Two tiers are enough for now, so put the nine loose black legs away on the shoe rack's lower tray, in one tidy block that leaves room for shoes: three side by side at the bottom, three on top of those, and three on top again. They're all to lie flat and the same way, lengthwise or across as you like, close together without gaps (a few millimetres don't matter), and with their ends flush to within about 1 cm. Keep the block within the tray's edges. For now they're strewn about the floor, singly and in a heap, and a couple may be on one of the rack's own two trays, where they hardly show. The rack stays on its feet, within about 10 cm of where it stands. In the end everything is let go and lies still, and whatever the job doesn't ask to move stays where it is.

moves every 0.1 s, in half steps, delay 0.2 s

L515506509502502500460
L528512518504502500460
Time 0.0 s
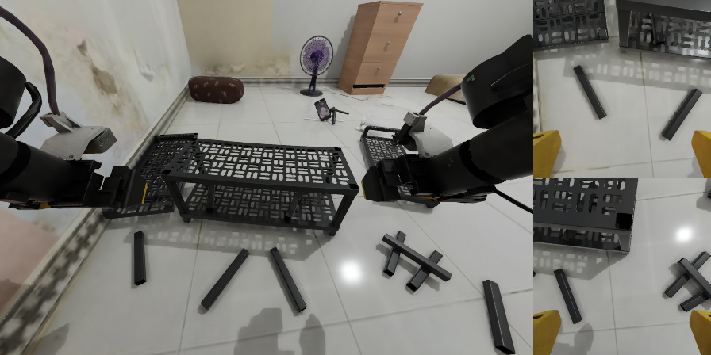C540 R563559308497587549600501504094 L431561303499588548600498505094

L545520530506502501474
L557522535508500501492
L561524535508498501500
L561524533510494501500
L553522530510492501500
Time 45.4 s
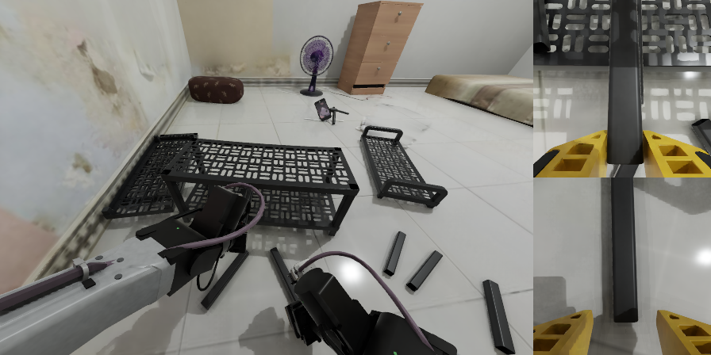C540 R526626281481586547592499539045 L479608317505577564600499493022

R496508498 L514478529508500499490
R496504498 L512476523508500499490
R496502498 L512472519510502499490
R494500499 L511470517510502499490
R494500499 L509472515508502499490
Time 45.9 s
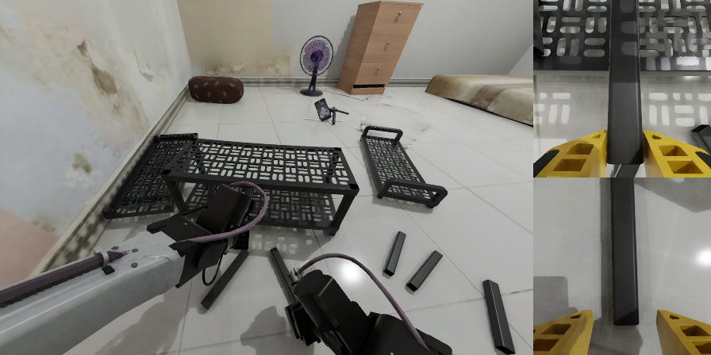C540 R526628281481586547592499539045 L481609319505576564600499493022

R494498499 L509474513506500500490
R494498500 L509474513506500500490
R494498500 L511474513508500499490
R494498500 L509474513508500499490
R494498499 L509474513506500500490
R494498499 L507474513506500500490
R496498498 L509474513508500499490
R494496500 L509474513508500499490
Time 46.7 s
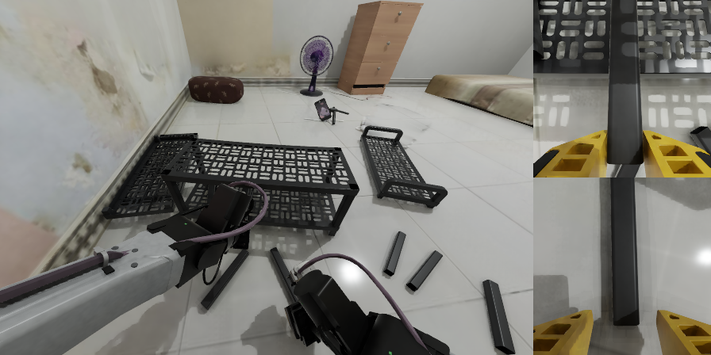C540 R526628281481586547592499539045 L481608320505576565600499493022

R494496500 L509474513506500500490
R494496500 L509474513506500500490
R494496500 L509474513508500499490
R494496500 L509474513508500499490
R496498500 L509474513506500500490
L509474513506500500490
L509474513508500499490
L509474513508500499490
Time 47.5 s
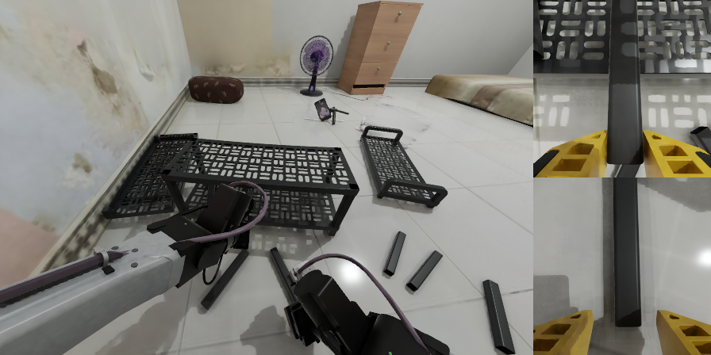C540 R525628281479586547592500540045 L481608320505576565600499493022

L509474513506500500490
L509474513506500500490
L509474513508500499490
L509474513508500499490
L509474513506500500490
R502512502 L512470527510500497490
R504524504 L518464543514500497490
R508532499498498496500 L518470545514500497490
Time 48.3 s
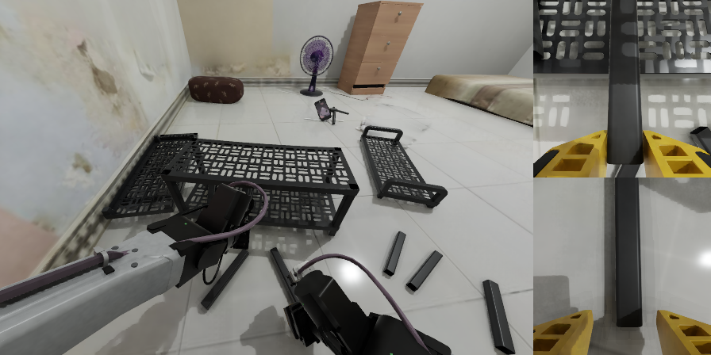C540 R525628281478585548591501540046 L481608320505576565600499493022

R508536497496498494500 L513480541512500499490
R506532496496498494500 L507488534508500501490
R506528496 L506490530506500501490
R506522496 L506486526506500501490
R504516498 L506480526508500499490
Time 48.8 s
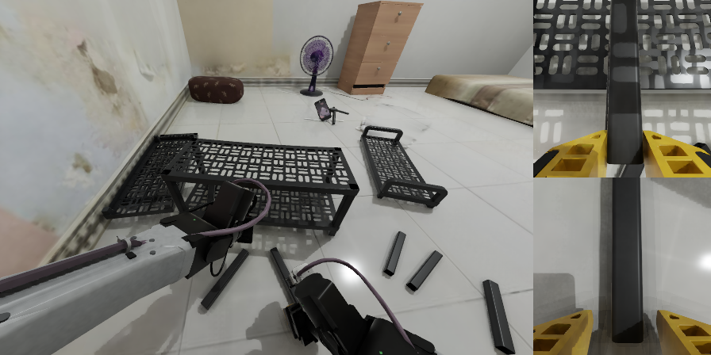C540 R525634281478585548591500541046 L483610325506574567600499492022

R504510498 L506476522508500499490
R504508498 L506476520508500499490
R504506498 L505480514506500500490
R504506498 L503486512
R504506498 L501492508502500502490
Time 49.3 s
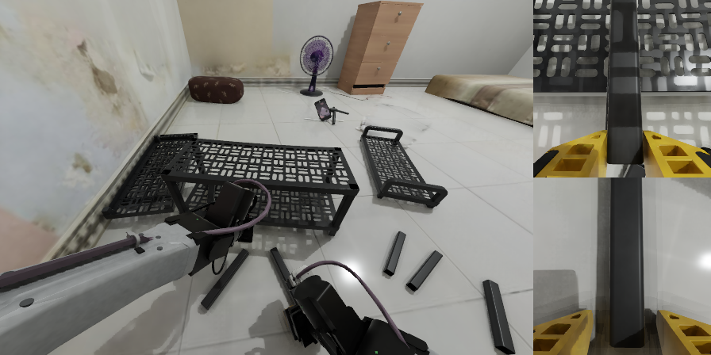C540 R525635281478585548591500541046 L483610326506574567600499492022

R504504500 L498498504
R504504500 L498502500
R502504500
hold
hold
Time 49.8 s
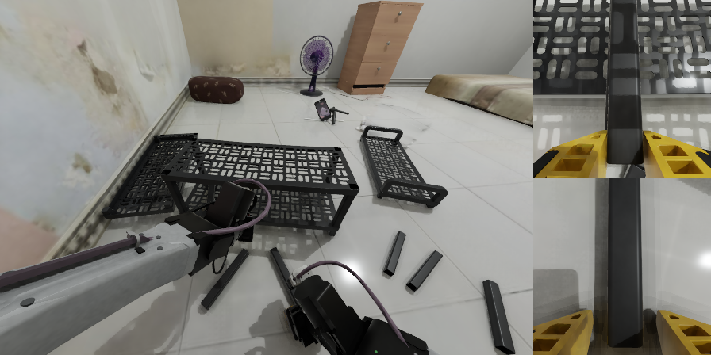C540 R525635281479586547591500541046 L483610326506573568600499492022

hold
hold
hold
hold
hold
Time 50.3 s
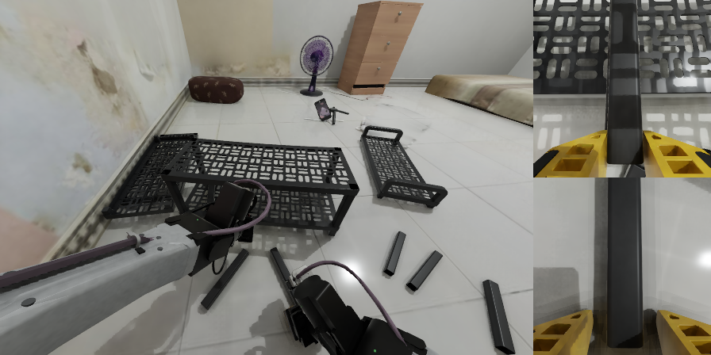C540 R526636281479586547591500541046 L483611326506573568600499492022

hold
hold
hold
hold
hold
hold
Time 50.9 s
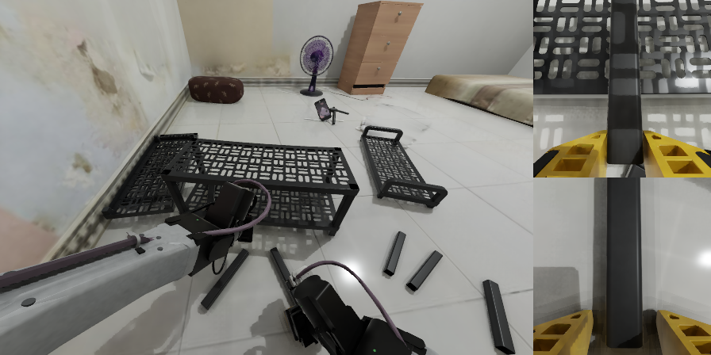C540 R526636281479586547591500541046 L482610326505573568600500492022

L500500500498500500539
L500500500498500500539
L500500500498500500528
hold
hold
hold
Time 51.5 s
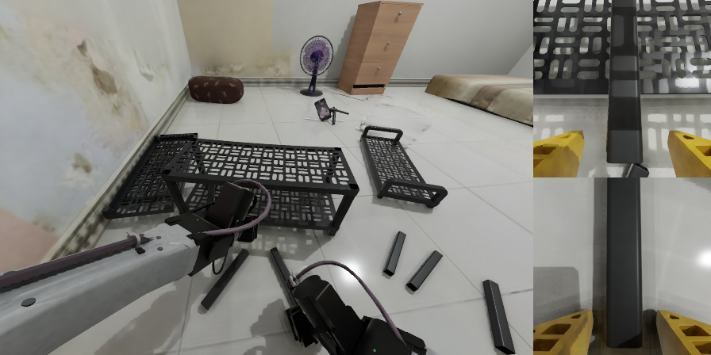C540 R526636281479586547591500541046 L482611326505573568600500492060

hold
L502502500506500500500
L502504500514500499500
L499516492524498498500
L493526483530498500500
L494524478536500501500
L492518481538498501500
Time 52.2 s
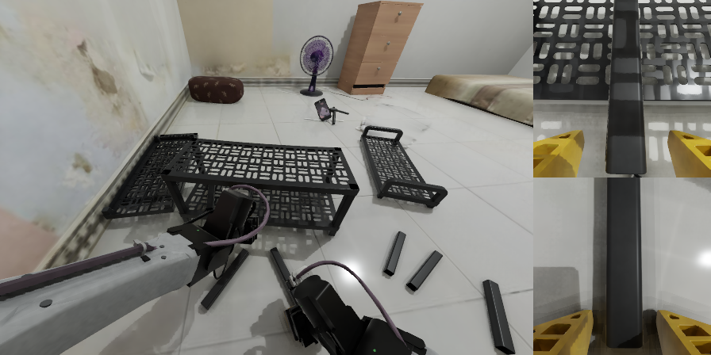C540 R526636281479586547591500541046 L483614327506564576600499493060

L491516487536498503500
L491526491530498504500
L490536499521498508500
L492534505517498509500
L497522510513500507500
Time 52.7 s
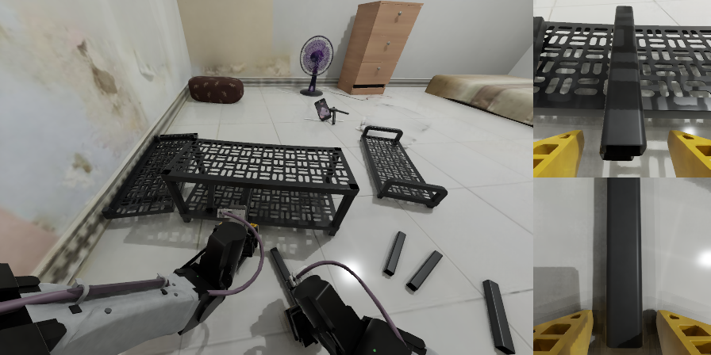C540 R526636281479586547591500541046 L482616327508539592600497493060

L497516510506500505500
L497512510504500504500
L499506512
L501502516
L499496516504500500500
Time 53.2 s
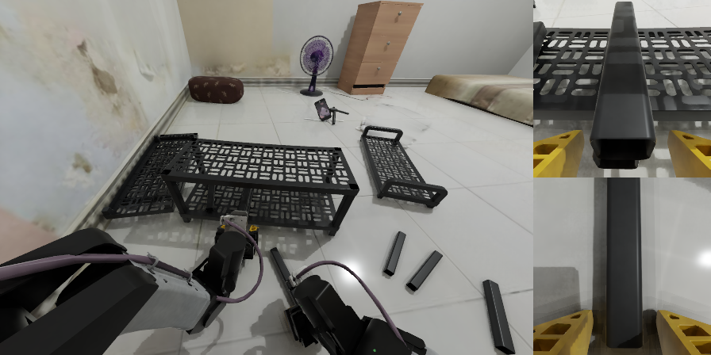C540 R526636281479586547591500541046 L483620329507534594600500492060

L501488518506500498500
L506484520506500498500
L507484517506502498500
L505482516506502498500
L505486514506502498500
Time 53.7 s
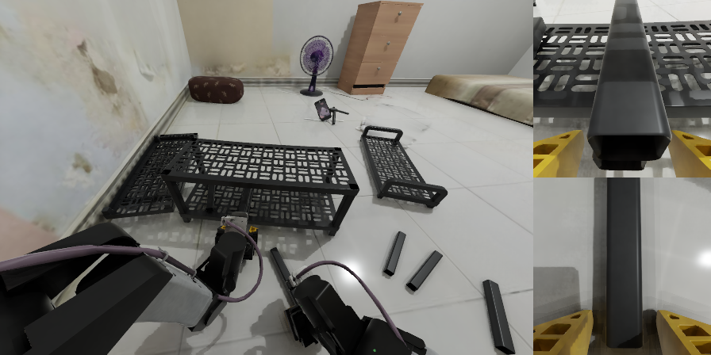C540 R526636281479586547591500541046 L482622330506534594600501493060

L505484514506502496500
L507486511504502496500
L507486511
L507484511504502496500
L507486511504502496500
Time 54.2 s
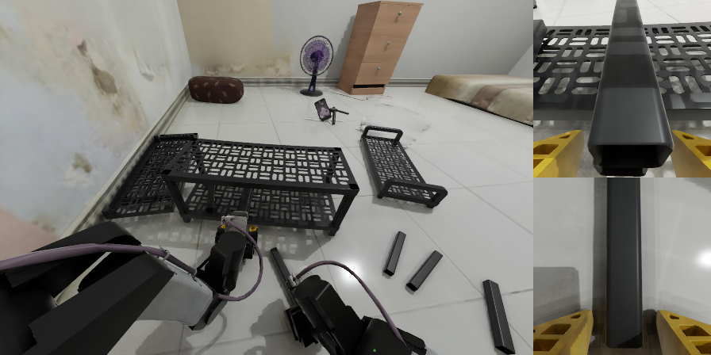C540 R526636281479586547591500541046 L482622330506534594600502493060

L507486511504502496500
L507484511504502496500
L507484511504502496500
L507486511504502496500
L507484511504502496500
L507484511504502496500
L507484511504502496500
L507484511506502496500
L507484511506502496500
L507488509
L507488509
L507488509
L507490509
L505490508
L505490508
L505490508
L507490507
L509488509
L511484513504504496500
L511482513506504496500
L511484513506504496500
L511486509504504496500
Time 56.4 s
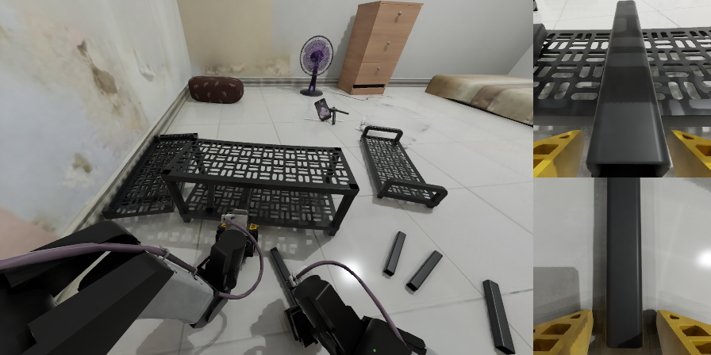C540 R526636281479586547591500541046 L483620331506532594600501493060

L511488509504504496500
L506492505502504498500
L502498502500502498500
L502500500
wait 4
L502500500500502498460
L502500500500502500460
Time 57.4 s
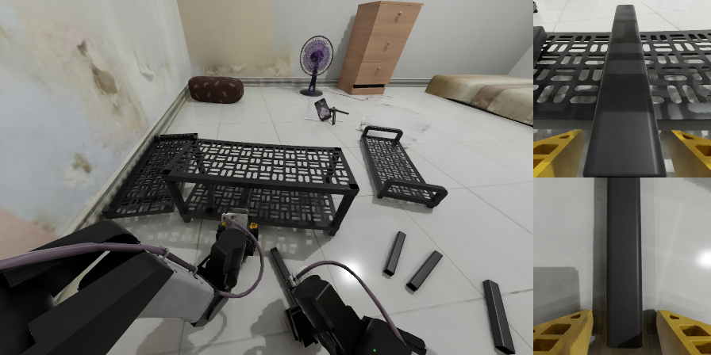C540 R526636281479586547591500541046 L483620332506532595600501493060

L502500500500500500462
L500500500500500500478
L500498500500500500479
L502500500500500500479
hold
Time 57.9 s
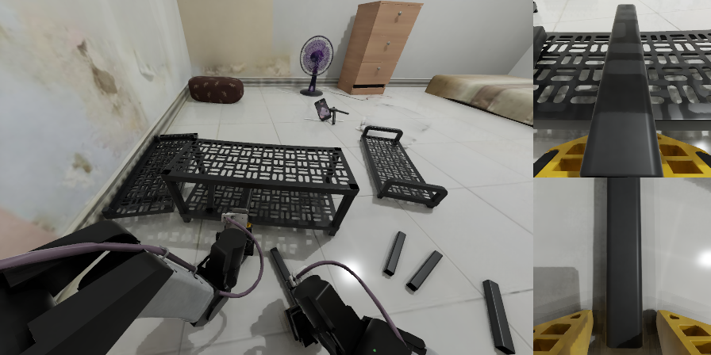C540 R526636281479586547591500541046 L483620332506532595600501493022

L502498504
L503500508
L504498522
L505498534
L505498540
L507498540
L509498539
L509498537500504502490
L508498529
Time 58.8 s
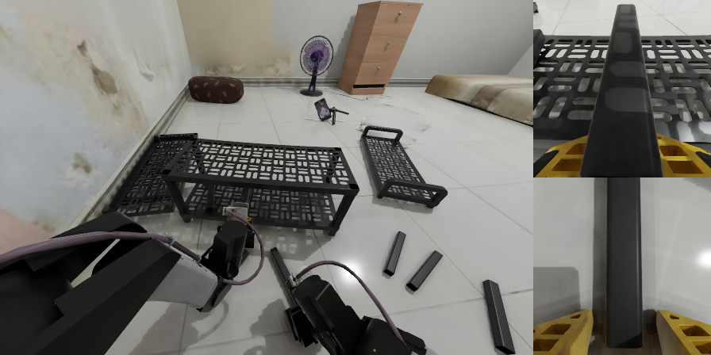C540 R526636281479586547591500541046 L483620338505532595600500495022

L508498525
L508498523
L508498523
L506498524
L506498524
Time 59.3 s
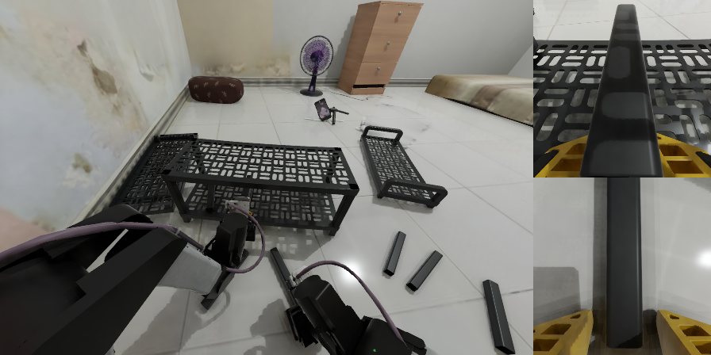C540 R526636281479586547591500541046 L483620343506532595600500494022

L506498520
L505498516
L505498512
L505500510
L505500508
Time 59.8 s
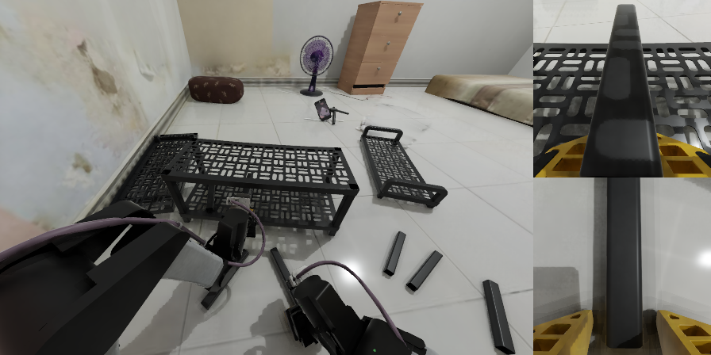C540 R526636281479586547591500541046 L483620345506532594600500493022

L505500508
L505500508
L505500508
L503498508
L502500506
L502500506
L504498506
L502500506
L502498506
L502500506
L502500506
L502500506
L502500506
L502500506
L502500506
L502500504
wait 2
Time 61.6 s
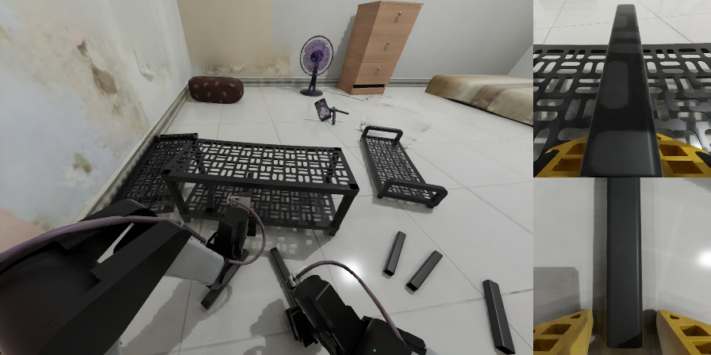C540 R526636281479586547591500541046 L484620346506532595600501493022

hold
R500500500500500500460 L502498500500502500525
R500500500500500500460 L502500500500502500525
R500500500500500500476 L502498500500500500520
R500500500500500500479
R500500500502500500479
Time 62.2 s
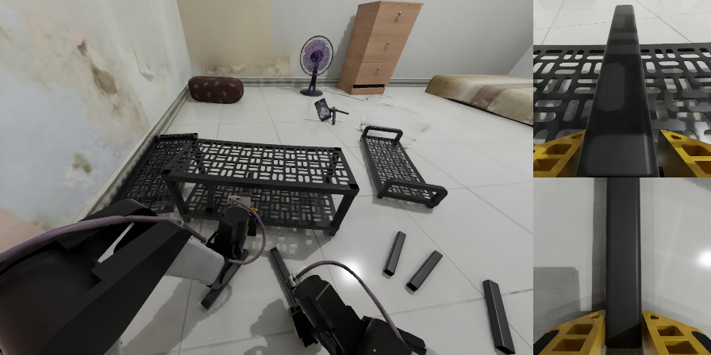C540 R526636281479586547591500541022 L484620347507532594600501492046

R500500500500500500479
L499496482
L499494464
L497492434
L491482412
L494474430
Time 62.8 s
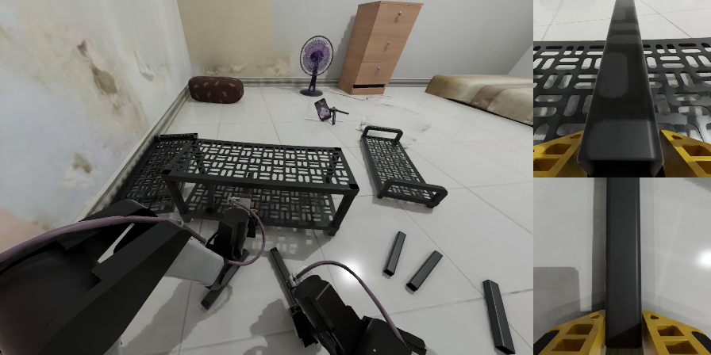C540 R526636281479586547591500541022 L483622343507535594600502492046

R500488500 L475468438504494496500
R500478500 L457466435500490496500
R498470502 L452466430498490496500
R495460506 L438468449496486494500
R493452509504502504490 L421476466490484495500
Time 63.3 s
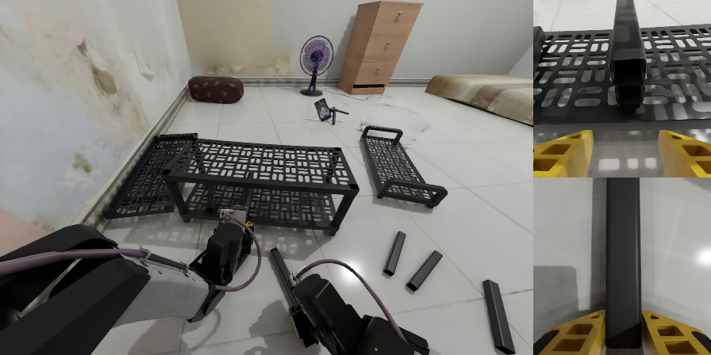C540 R526634281480587546591499541022 L480617330507536593600503491046

R493446509504504504490 L409480473485482493500
R493458509 L432482482491488493500
R484462521502510502490 L442484479491492491500
R477462534500518500490 L435492471485492491500
R470458545502522500490 L423484470485488491500
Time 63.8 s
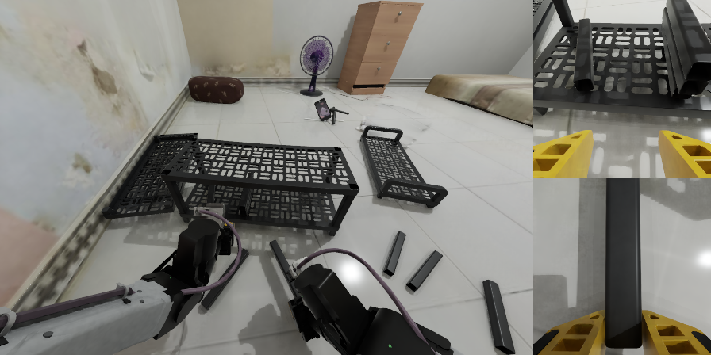C540 R524625283479586547592500540022 L465614325498546589600503501046

R481472532500520498490 L446476480495492490500
R477474534502522498490 L452472482495494490500
R469472543502524498490 L446472478491494493500
R460468551502528498490 L434460477491490493500
R473474540502524498490 L455454492500494494500
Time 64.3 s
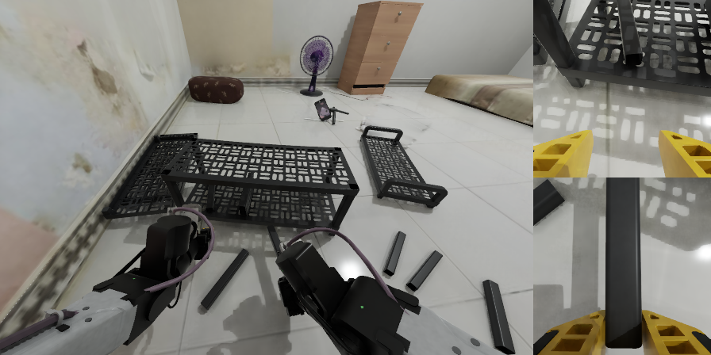C540 R517619292485586548596500529022 L449615318491560580599501511046

R473480540502524498490 L457454488500496496500
R472486544502526498490 L450460478494494497500
R460486555500528498490 L435458469494490497500
R473490540502524498490 L455454484500494498500
R473492538502522498490 L458456479500496498500
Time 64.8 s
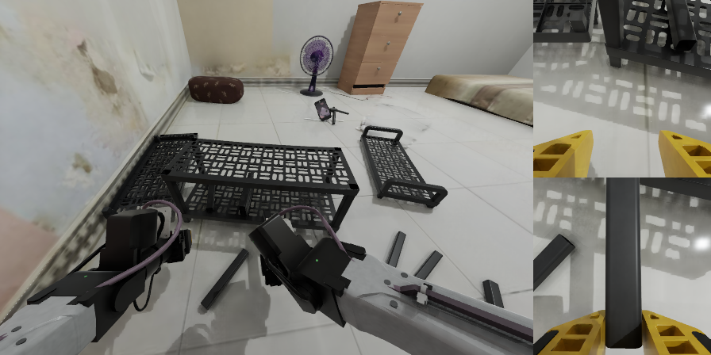C540 R509614302492587549599500515022 L435610312484568571598500522046

R473492538502522496490 L454460472496496496500
R466492547502522496490 L441456463494492497500
R477494534502518498490 L460458479
R479498532504518498490 L462458477500498500500
R479500536504520498490 L457462465496496498500
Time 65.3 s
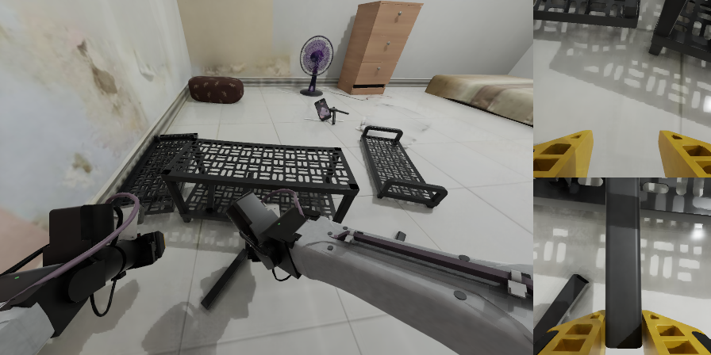C540 R502612312498587549600501503022 L424605305480575564595499530046

R477504538504520496490 L453460464496494500500
R483510532502516496490 L459458471498496502500
R488512525504512496490 L468462477500498502500
R492512521504508496490 L472468478500498502500
R494510519504508496490 L478472482500500502500
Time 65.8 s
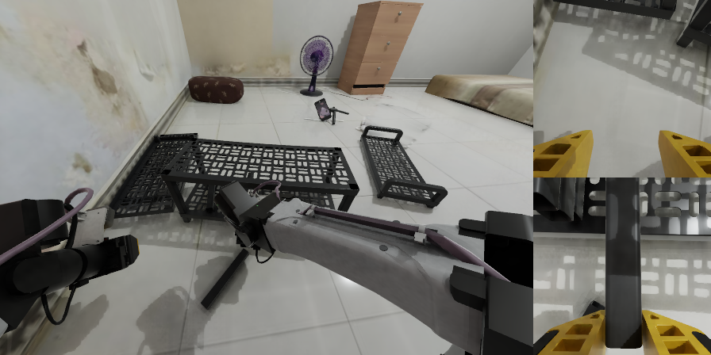C540 R497613319502587550600501495022 L414601296478580556593500537046

R497506514504506498490 L489478491
R499504512504506498490 L492480495502502502500
R499506512504504496490 L491484493
R497508512504504496490 L489484491502498500500
R499508512504504496490 L489484493
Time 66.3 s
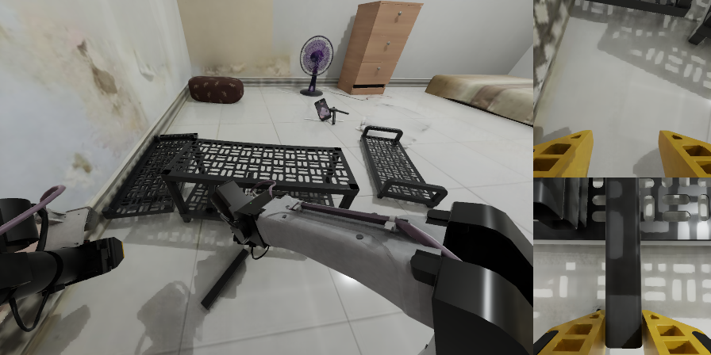C540 R495614320502587550600501493022 L411598293477582553592500539046

R499506510504504496490 L489484493500500500500
R497506512 L489484493500500502500
R499504510 L494486495
R501504508 L498488498
R502502506 L500490500
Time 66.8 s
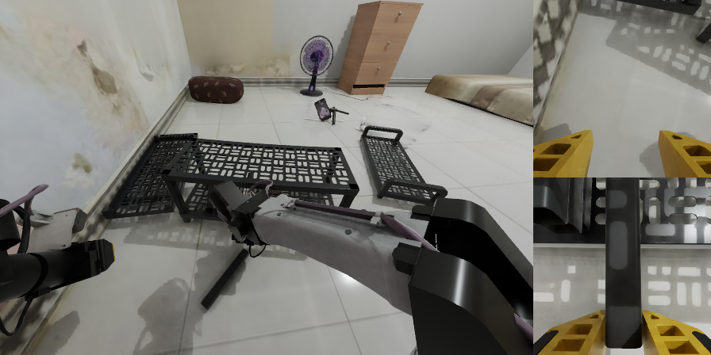C540 R494616322503587549600501493022 L408597291477583551592501540046

R502502506 L500490502
R502502506 L500490502
R502504506 L500490502
R502504506 L500490502
R502504506 L500490502
R504504506 L500490502
R504502506 L500490502
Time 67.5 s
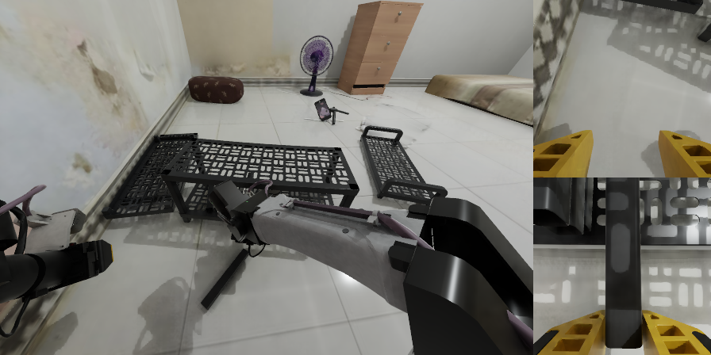C540 R494616322503587550600501493022 L408597290477583551592501540046

R504502504 L500492502
R504502504 L502494500
R504502506
R504502506
R504502504
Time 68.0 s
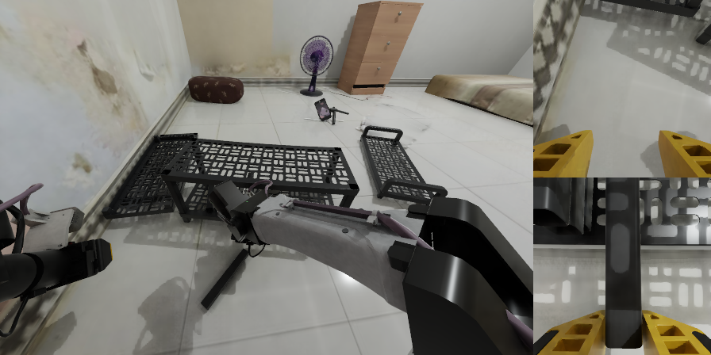C540 R494616322503587549600501493022 L408596291477582552592501540046

R504502504
R504502506
R504502504
R504502504
R504502504
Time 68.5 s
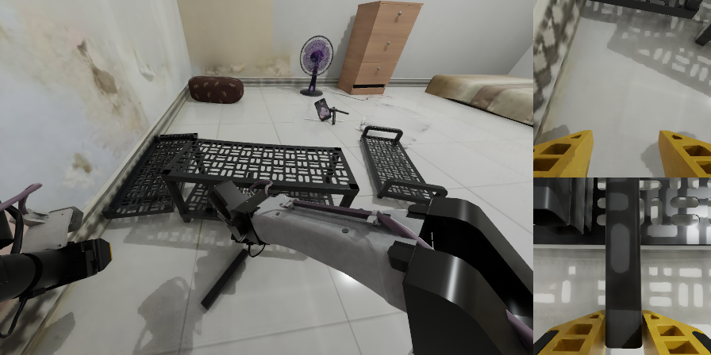C540 R494616322503587550600501493022 L408596291476582553592501540046

R504502504
R504502504
R502504504
R502504504
hold
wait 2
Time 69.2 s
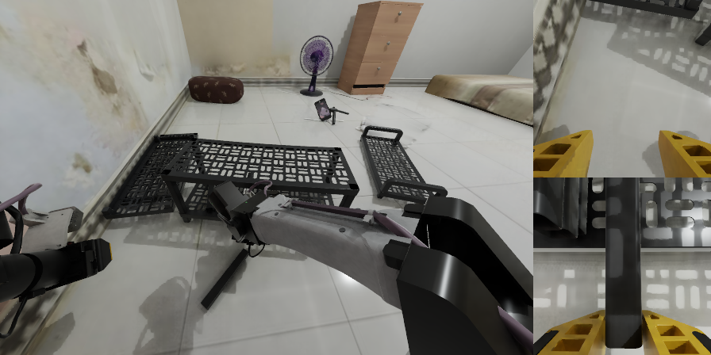C540 R495616323505586551600499492022 L408596291476582553592501540046

R492504505
R485510507498500502490
R481514510
R481516508
R484510503
R486510503
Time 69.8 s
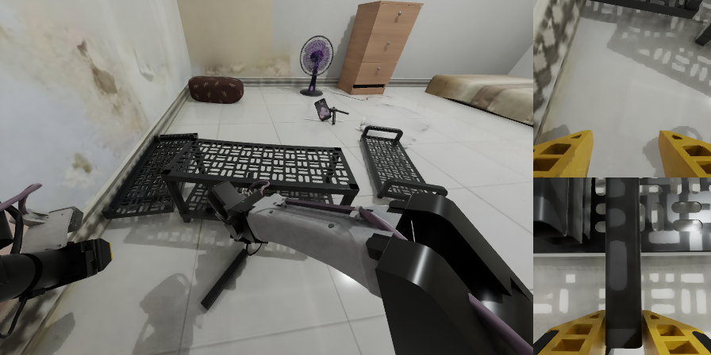C540 R493618324505586551600499491022 L408596291476582553592501540046

R484510503
R482510503
R484512501
R484512501
R486510501
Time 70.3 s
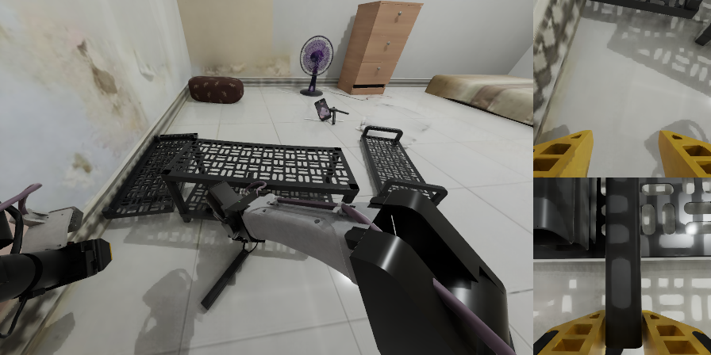C540 R491620326506586550600499490022 L408596291476582553592501540046

R488508499
R490504497
R490502497
R490500497
R492502495
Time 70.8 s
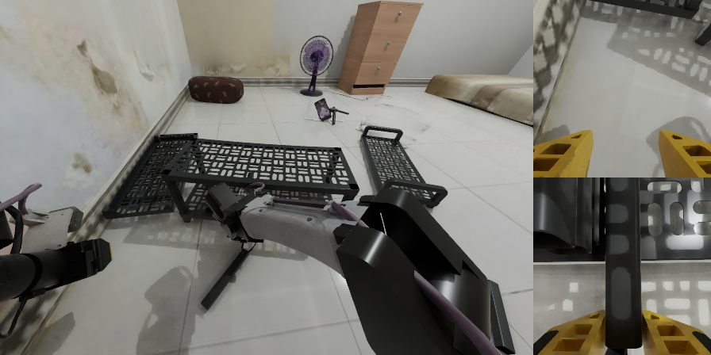C540 R491621327505586550600499490022 L408596291476582553592501540046

R492502495
R494502495
R492502495
R492502495
R494502495
R494502495
R492502495
R494502495
R494502495
R494502495
R494502495
R494502495
R494502495
R494502495
R494502495
R496502496
R498502498
hold
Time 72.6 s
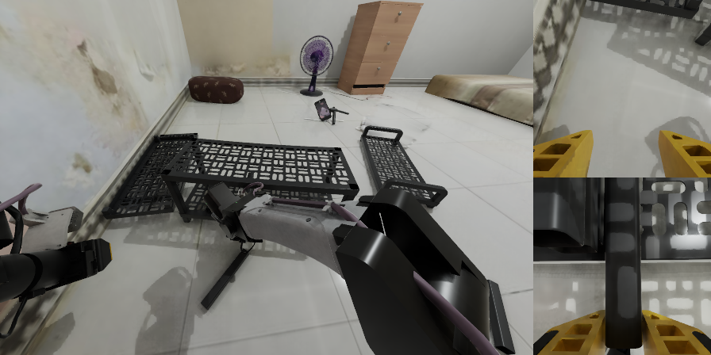C540 R490621327505586550600500491022 L408596291476582553592501540046

hold
hold
R500502500498500500525
R500500500498500500525
R500500500498500500520
hold
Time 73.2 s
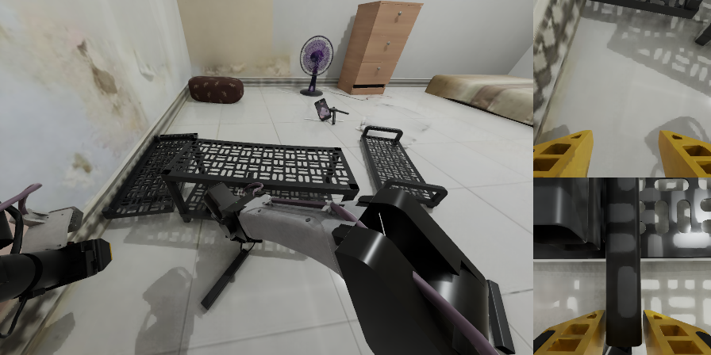C540 R489621326504587550600500491045 L408596291476582553592501540046

hold
R504502498
R503496482 L507508513502500500500
R499490466 L516514527506502501500
R497480442 L530524544510504503500
R498470426 L540538551512504501500
